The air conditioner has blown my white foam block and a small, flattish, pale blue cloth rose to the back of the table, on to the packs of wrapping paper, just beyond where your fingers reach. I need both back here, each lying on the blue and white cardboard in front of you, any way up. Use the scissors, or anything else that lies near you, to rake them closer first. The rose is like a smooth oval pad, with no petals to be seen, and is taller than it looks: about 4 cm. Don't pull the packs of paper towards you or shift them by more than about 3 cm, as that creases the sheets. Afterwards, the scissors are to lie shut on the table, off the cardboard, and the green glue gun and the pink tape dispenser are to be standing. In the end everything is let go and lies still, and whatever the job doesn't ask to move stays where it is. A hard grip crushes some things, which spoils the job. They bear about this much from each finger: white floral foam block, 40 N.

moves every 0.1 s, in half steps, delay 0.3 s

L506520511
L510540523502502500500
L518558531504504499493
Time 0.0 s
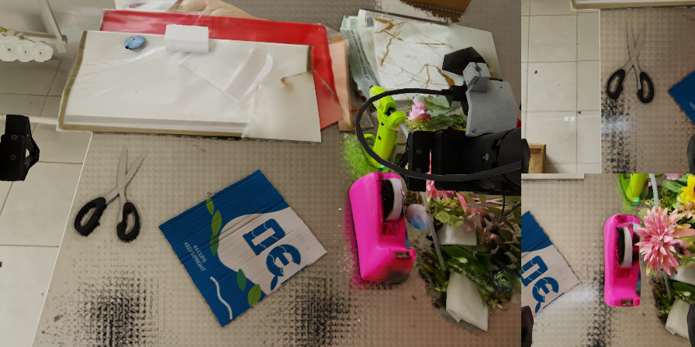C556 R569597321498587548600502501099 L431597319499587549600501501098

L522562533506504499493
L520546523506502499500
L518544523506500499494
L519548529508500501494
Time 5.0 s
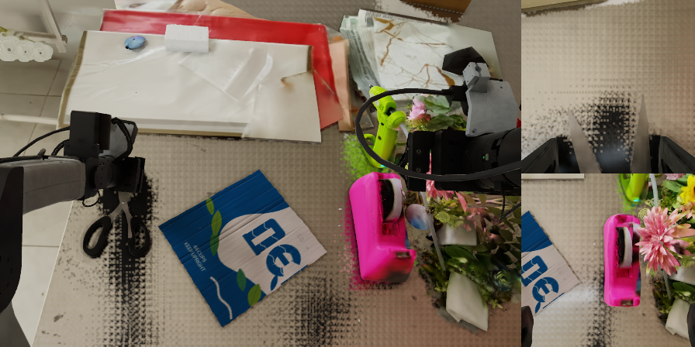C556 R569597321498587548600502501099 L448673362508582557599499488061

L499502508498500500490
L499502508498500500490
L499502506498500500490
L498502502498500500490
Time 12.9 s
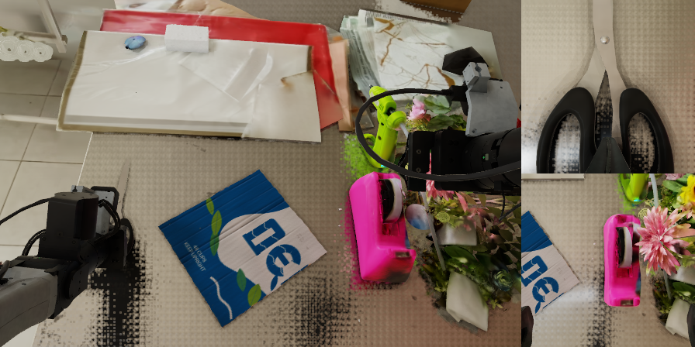C556 R569597321498587548600502501099 L447671324501581559600499500000

L499504496
hold
hold
hold
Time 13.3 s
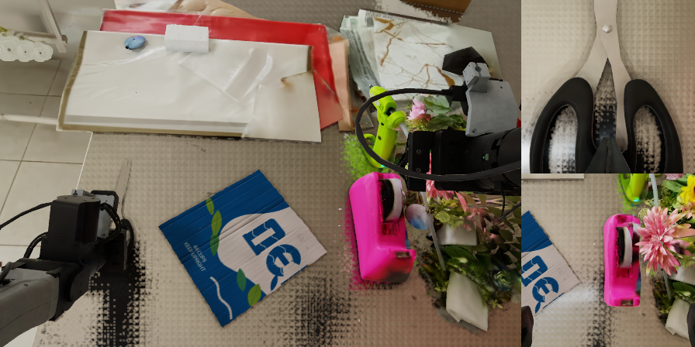C556 R569597321498587548600502501099 L447673323500582557600499501000

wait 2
L500478500
L500454502
L501416518
L502382544512502500500
L502354579520502498500
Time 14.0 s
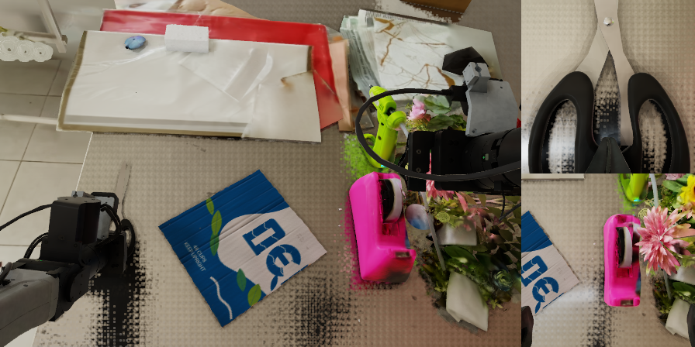C556 R569597321498587548600502501099 L447673321500584554600500501000

L498348592520502498500
L496354600518502499500
L496362602514502498500
L493388587510502498500
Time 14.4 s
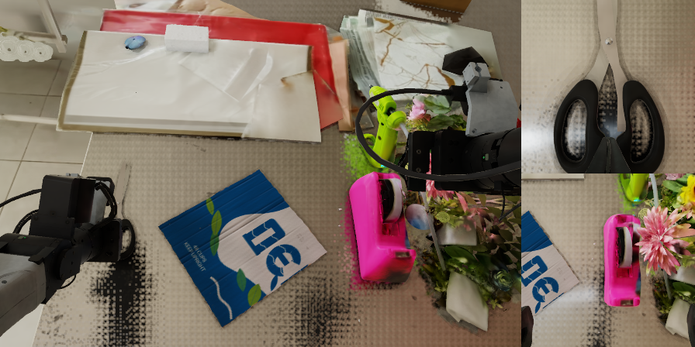C556 R569597321498587548600502501099 L447660323500586552600500501000

L493404572510502498500
L492436546508502499500
L493456530508502499500
L495470517506502499500
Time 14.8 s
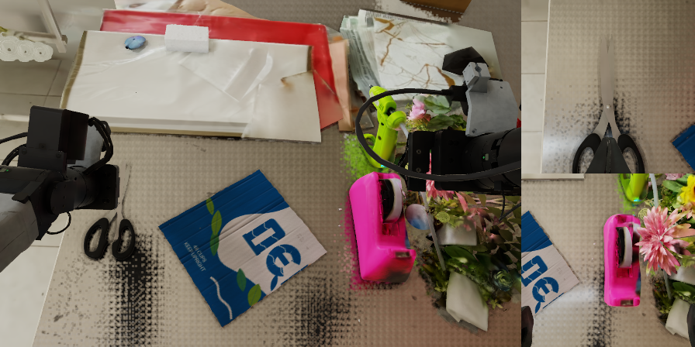C556 R569597321498587548600502501099 L447642337499584554600500501000

L495472515506502499500
L495472515508502499500
L495470515508502499500
L496476513506502499500
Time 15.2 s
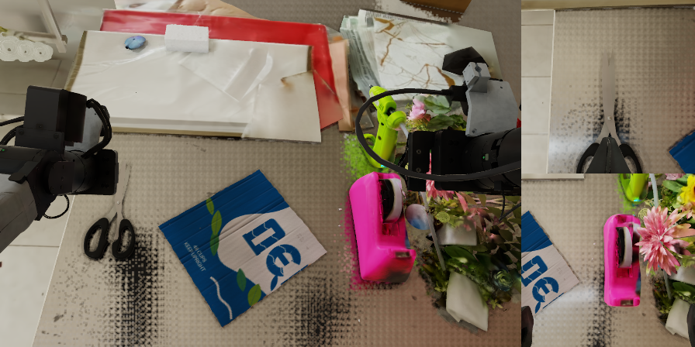C556 R569597321498587548600502501099 L447639340499584555600500501000

L499484508
L500492502
hold
hold
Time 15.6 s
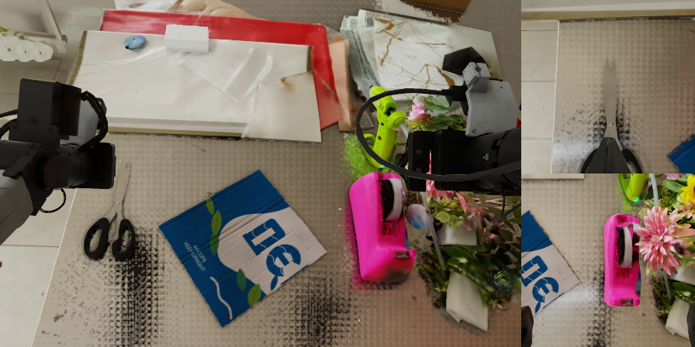C556 R569597321498587548600502501099 L446636342499582557600500501000

hold
hold
hold
L500514488500500500540
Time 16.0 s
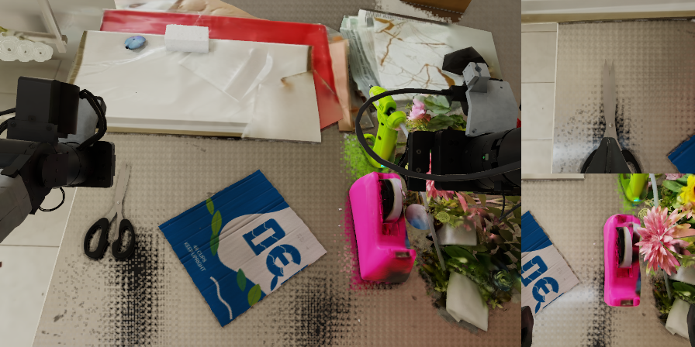C556 R569597321498587548600502501099 L446636342500582557600500500000

L502526475500500500540
L502550453500498498540
L504568434498498498540
L505556446498498498540
L505558450498498500530
L507566450500498500514
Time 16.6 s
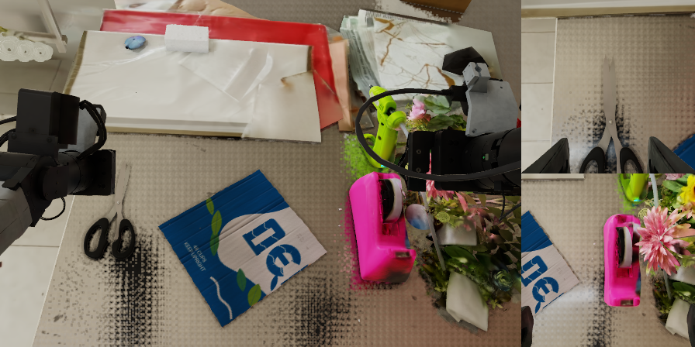C556 R569597321498587548600502501099 L446639339500582558600500500059

L505562448496496499505
L507566450
L509560460
L508564456
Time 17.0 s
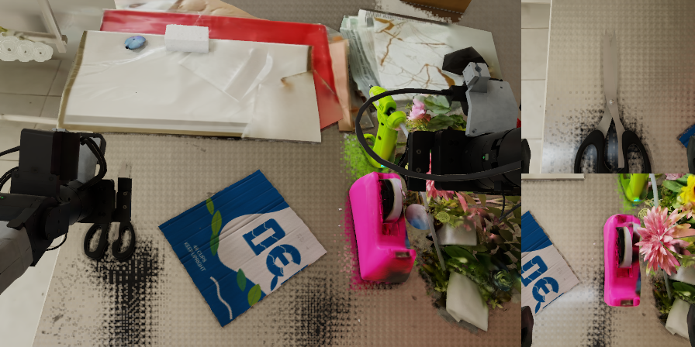C556 R569597321498587548600502501099 L446648332500582558600500501098

L506548464
L507540470
L506536475
L505540471
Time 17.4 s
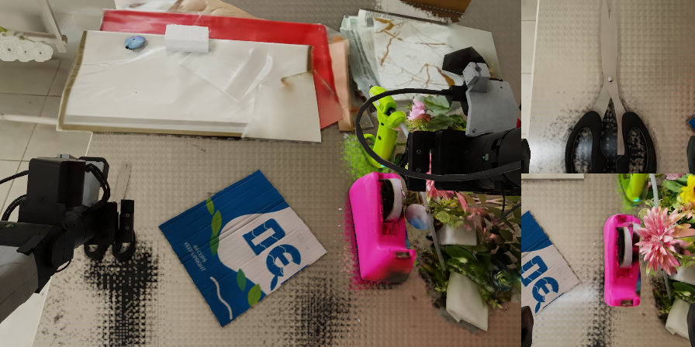C556 R569597321498587548600502501099 L446656327500582557600499501098

L503538471
L503534473
L504526477
L504526477
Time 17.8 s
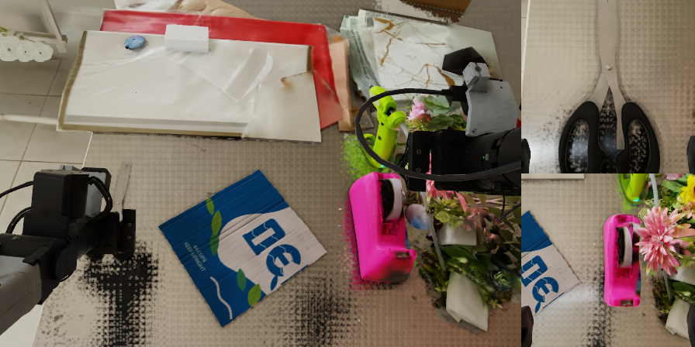C556 R569597321498587548600502501099 L447659325501582557600498501098

L502528477
L502532475
L502530475
L502524477
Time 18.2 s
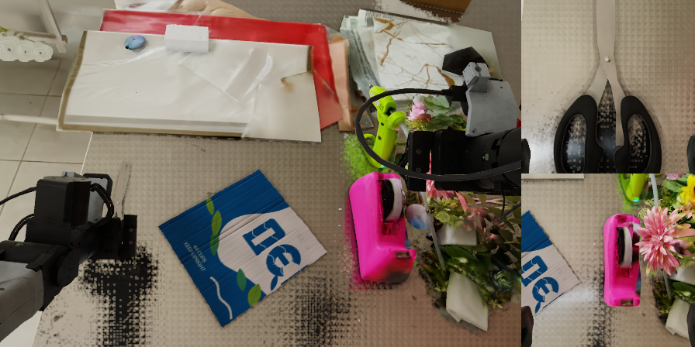C556 R569597321498587548600502501099 L447662324501582557600498501098

L501520482
L501518482
L501518482
L501518482
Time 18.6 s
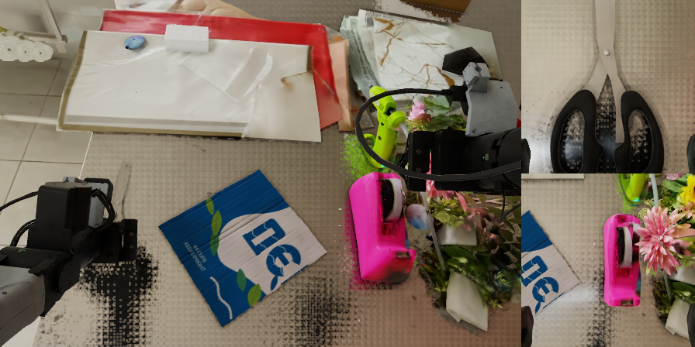C556 R569597321498587548600502501099 L447663323501582558600498501098

L499512486
L499504494
hold
hold
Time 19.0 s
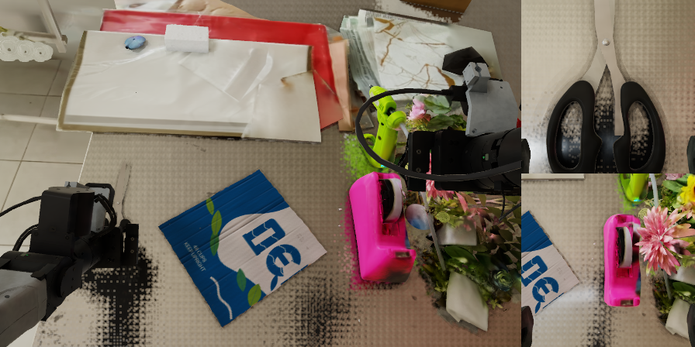C556 R569597321498587548600502501099 L447665321501583556600498501098

hold
hold
hold
L500512502
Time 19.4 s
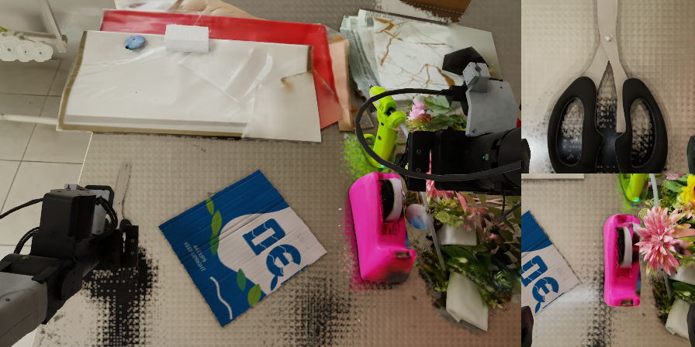C556 R569597321498587548600502501099 L447665321500582557600499502098

L499522504
L498528500
L497534494492502501500
L497532494494502501500
L497530496494502501500
L497528494492502501500
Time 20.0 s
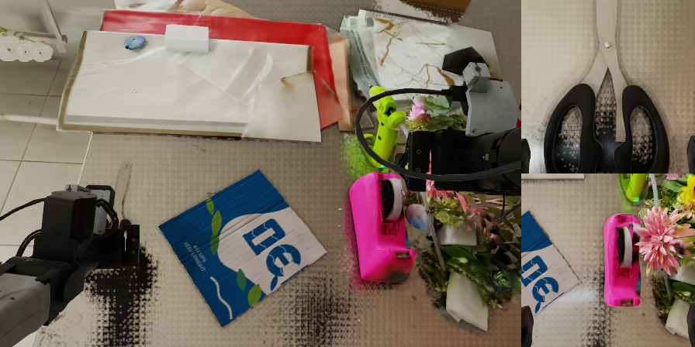C556 R569597321498587548600502501099 L447667322500581559600499502098

L497528494492502501500
L497528494
L497528494
L499524492494502501500
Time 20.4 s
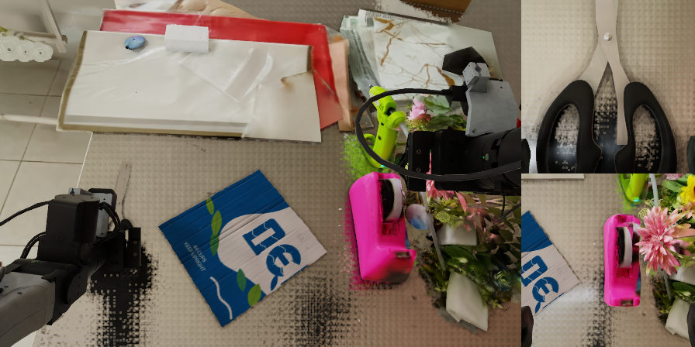C556 R569597321498587548600502501099 L447670323500581559600499502098

L499518494
L497514494
L497512494
L497512494494502501460
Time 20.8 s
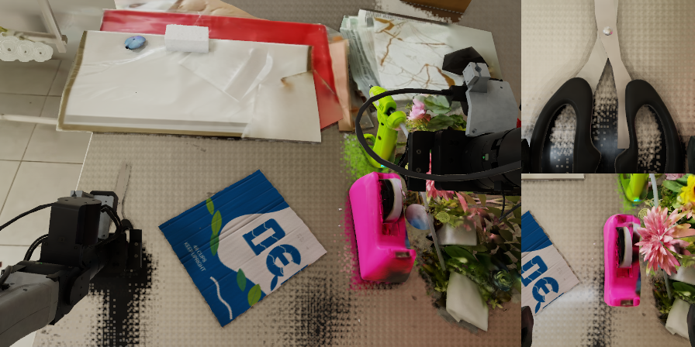C556 R569597321498587548600502501099 L447672323500581559600499502098

L497512494494502501460
L499510496496502501460
L501510496496502501460
L501510494496502501460
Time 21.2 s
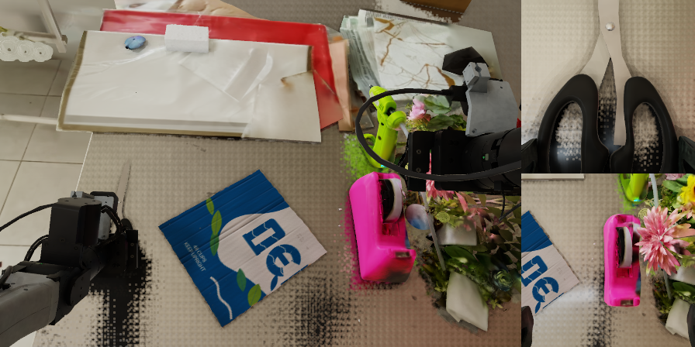C556 R569597321498587548600502501099 L447672322500581558600499502085

L501510494
L499510494
L499510494
L501510492
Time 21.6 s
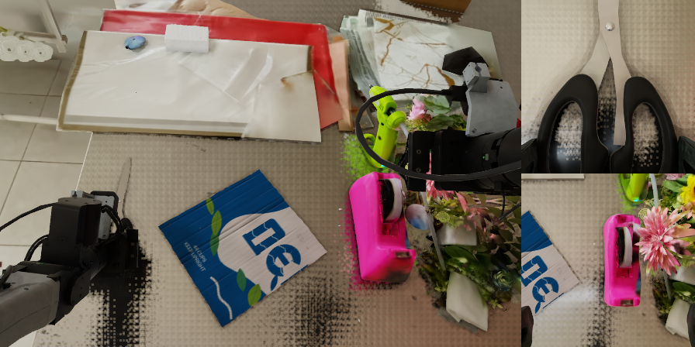C556 R569597321498587548600502501099 L447672323500581559600499502085

L501510492
L499508492
L499508492
L501508492
L501508494
L501508494
L499508494
L499508494
L501508494
L499508494
L499508494
R497500519504498501500 L499490494
R497502537507496503500 L499474494
R493506562511494504500 L500444502
R488508579512490508500 L501418514
R486508557508492509500 L501418530512500498490
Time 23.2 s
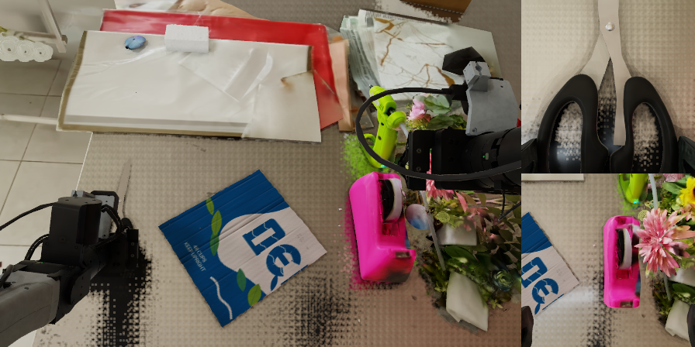C556 R570597322498587550600501501099 L447672322500582557600499502085

R482508558508490509500 L502404555520500500490
R478500569516488509500 L501392573525502502490
R476502582518488511500 L498380582527504505490
R474508582514486512500 L494384592530508511490
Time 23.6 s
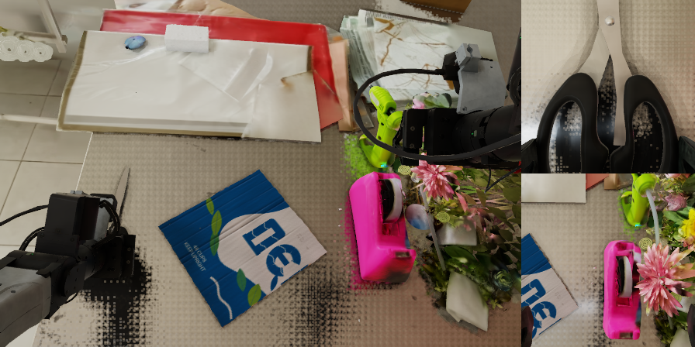C556 R570599333496584554600503503099 L447669317499588548600501500085

R472512582512486512500 L491398595529510517490
R471510587514486512500 L487410596527510524490
R474502560512488510500 L487426573522506520490
R472498560514488510500 L488424577524508522490
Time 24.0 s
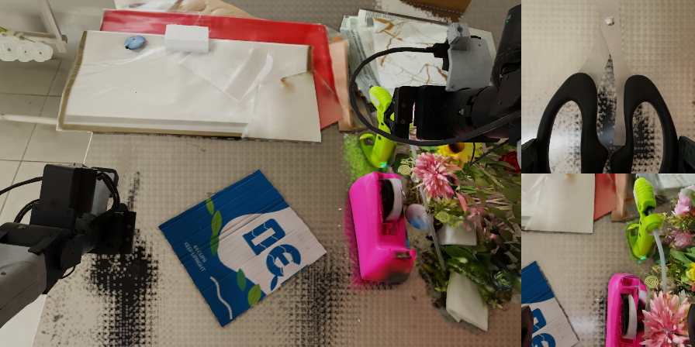C556 R569600346491578562600505509099 L447659326499585553600504495085

R470494570518486511500 L487418586527508524490
R466502583518484511500 L487412598529510525490
R470504560512488510500 L488418579526508520490
R468502559514488510500 L490420579524508522490
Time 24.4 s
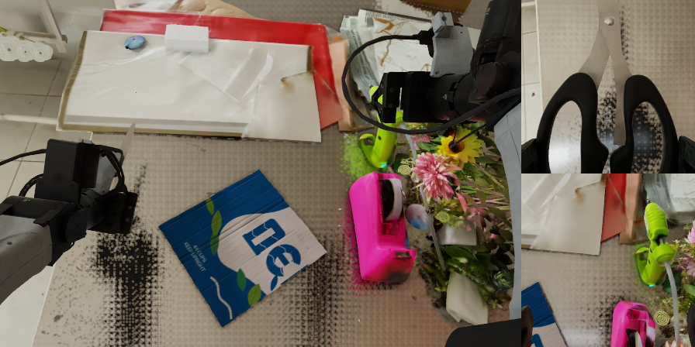C556 R567602358485573567599507514099 L446654335494583555598515489085

R466494569520486511500 L491418583525508524490
R462504580521484513500 L489412596527510528490
R468512557510486512500 L493418576526508522490
R463512555510484512500 L495418576524508522490
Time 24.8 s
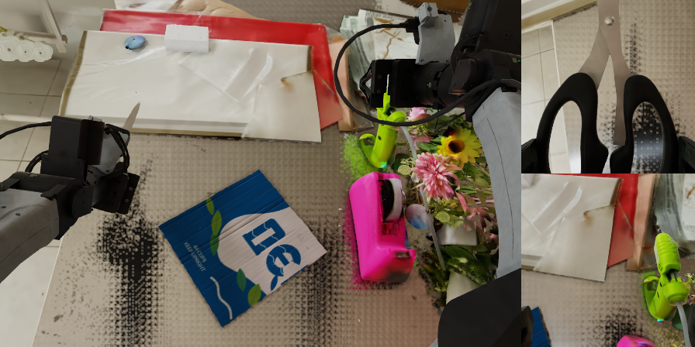C556 R564604369480567572598508520099 L445650344489580559595525483085

R461504564518482511500 L496418582525508524490
R453506578523480512500 L497412594525510528490
R461510554514484510500 L497418574524506522490
R459514552512482510500 L497418572524506522490
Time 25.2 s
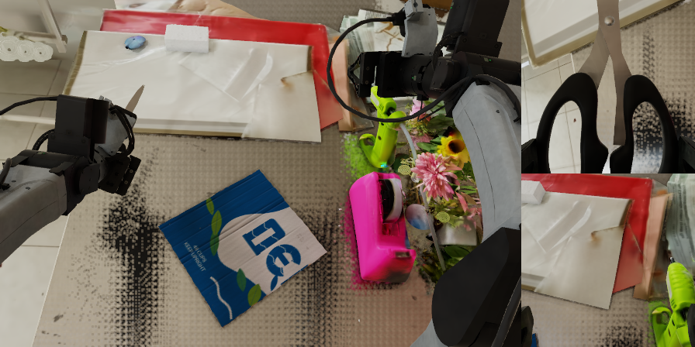C556 R561608380473560575596510527099 L443647353484576563590537478085

R454508559520480511500 L496416580525506524490
R448516570523478512500 L498412592525508528490
R456520547512482510500 L499418571522504522490
R453526543512480510500 L498418569523504524490
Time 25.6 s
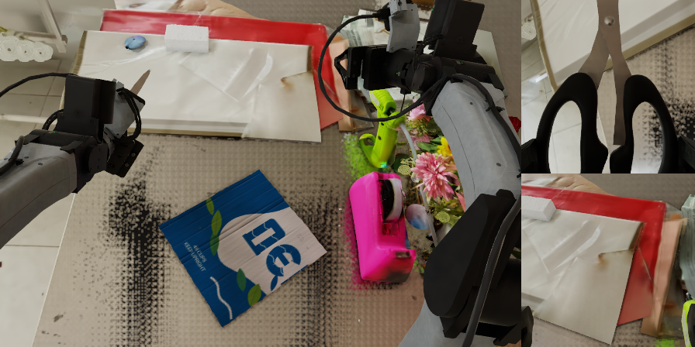C556 R557611390466551579593509535099 L443644362479572566584548474085

R448518552520478511500 L498416578523504526490
R443524555522476510500 L499414586524506530490
R436544550518474511500 L499412594522506535490
R435546544518472511500 L499410598521508539490
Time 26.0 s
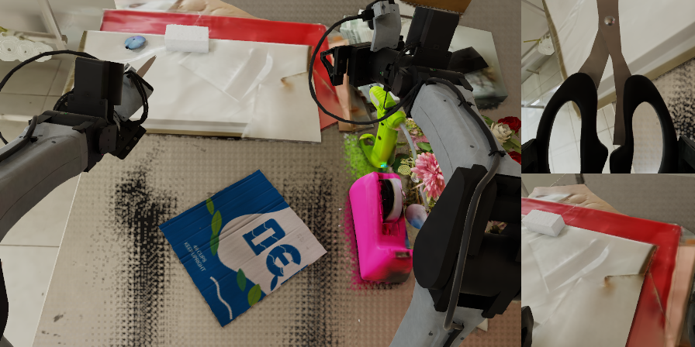C556 R552616400458542581590508543099 L442641372474567569575559471085

R447532532514476510500 L498414582522504533490
R451526523512478508500 L498416582521504537490
R453518521516478507500 L499416587520504541490
R460508515513484506500 L501420571520502531490
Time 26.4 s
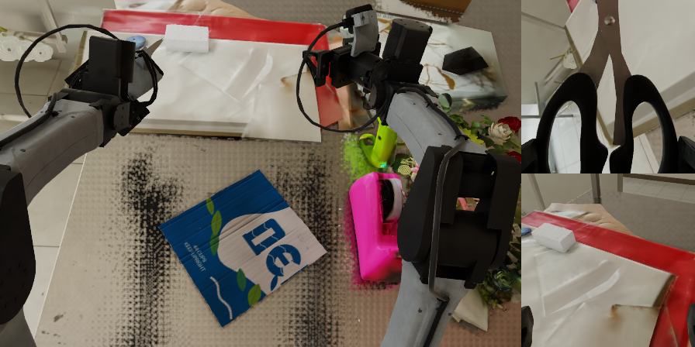C556 R544624408448530580584505553099 L442638385468560573562571468085

R463512511507486505500 L500424569516500534490
R467510510507486505500 L500420577517500540490
R475504509507490505500 L502422591518500545490
R481502506503492504500 L501430585515498550490
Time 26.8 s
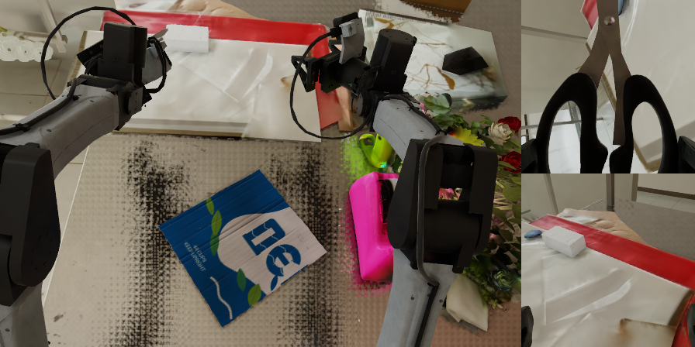C556 R540628411441524577580502560099 L442636395461553575547582466085

R484498503501494504500 L502438577511496551490
R484496503501494504500 L500438569509494551490
R484496503500494502500 L500434545511494537490
R487496504 L500434536512492534490
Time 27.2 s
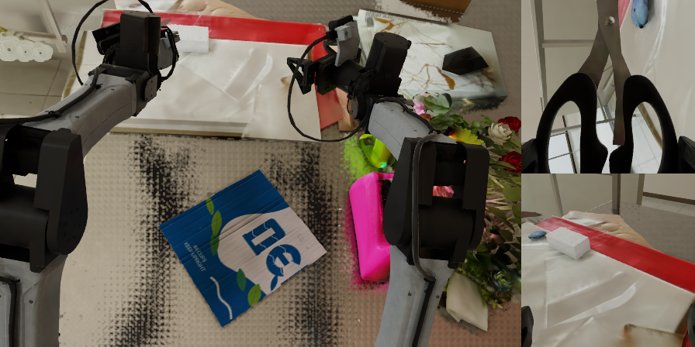C556 R538630412439521576578502562099 L442635409453542578526591466085

R488496502 L500432536514490532490
R492500501 L502434536515490528490
R496504501 L503446528511490526490
L504448522510490523490
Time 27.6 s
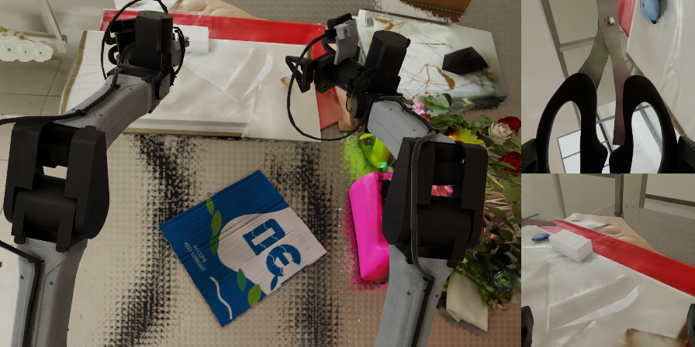C556 R537629412437520575577501564099 L442637417445533577505593463085

L503444518512490520490
L504438511515492514490
L506438511514492512490
L504442513512492512490
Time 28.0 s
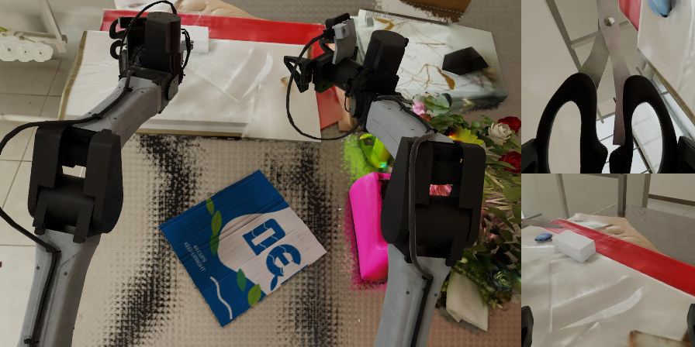C556 R536629412437520575576502564099 L442639422439527575491592461085

L504448511514492510490
L506450509514492510490
L508446509516494507490
L507438507517494503490
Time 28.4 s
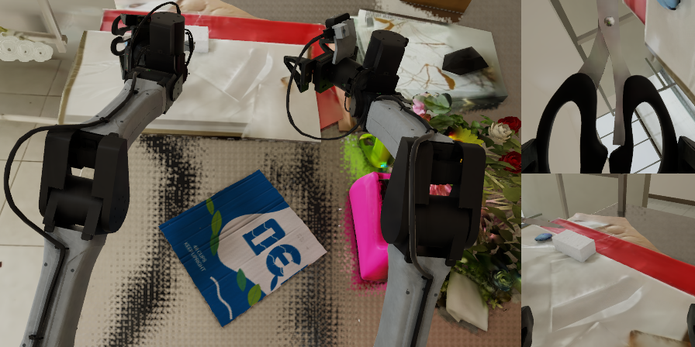C556 R536629412437520575576502564099 L442639424436522574484590459085

L507434503518496501490
L506432501520496496490
L506434501520496496490
L506436501519496494490
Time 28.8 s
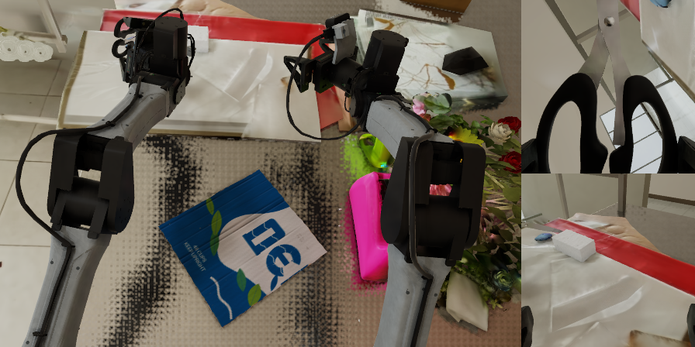C556 R536629412437520575576502564099 L442641425434520572479588457085

L506436501519496494490
L506444501517496495490
L504458499513498496490
L502470500509498496490
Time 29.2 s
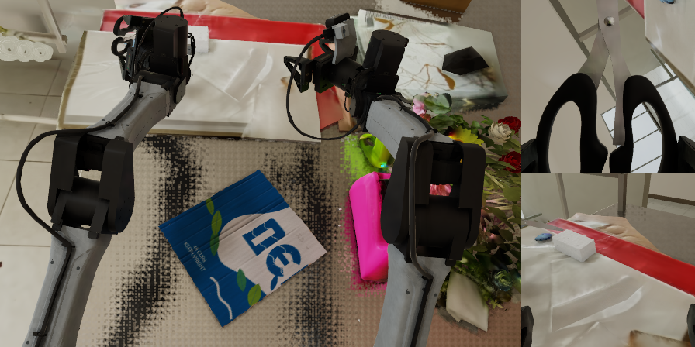C556 R536629412437520575576502564099 L442639425433519572479588458085

L500480500506500497490
L498482500
L498488500
L500488500
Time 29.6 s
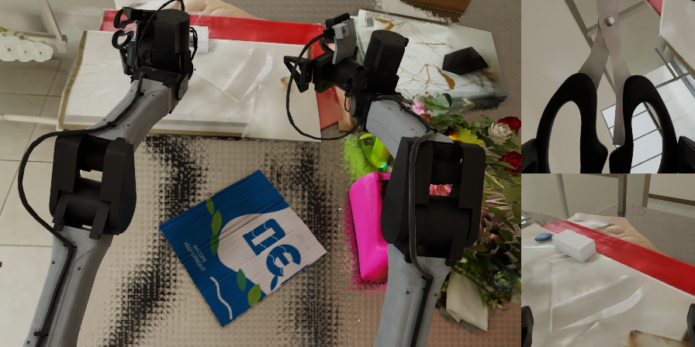C556 R536629412437520575576502564099 L443635425433516572480590462085

L500488500
L500490500
L500490500
L500490500
L500490500
L500490500
L500490500
L500490500
L500490500
L500492500
L500494500
hold
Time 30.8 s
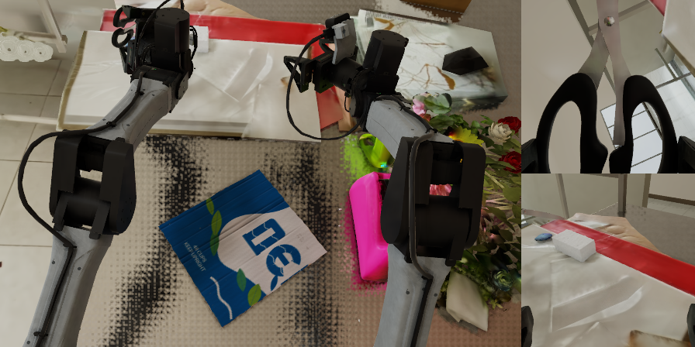C556 R536629412437520575576502564099 L443634425433515572481591463085

hold
L500504500
L500506500
L498506500
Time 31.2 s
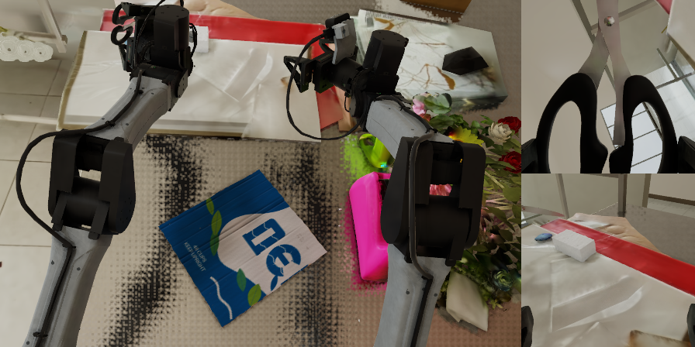C556 R536629412437520575576502564099 L443632425433515573481591464085

L500506500
L500506500
L500504500
L498506500
L500518502
L503532504500498502490
L503552508
L504574509499498504490
L508600511495498505490
L512626512491498506490
L533624504487498506490
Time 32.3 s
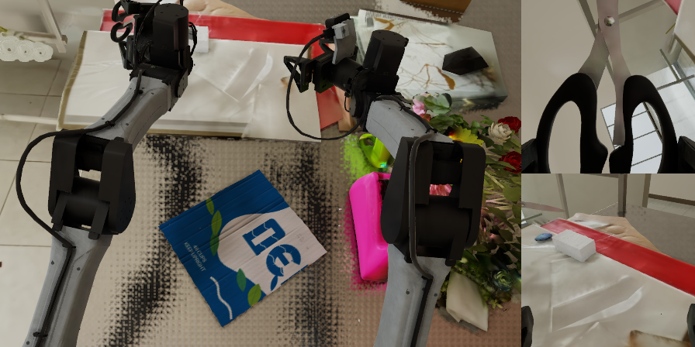C556 R536629412437520575576502564099 L443630425433512573482593468085

L554606494489496506490
L572576485495496505490
L580560482500496502490
L570556481498500502490
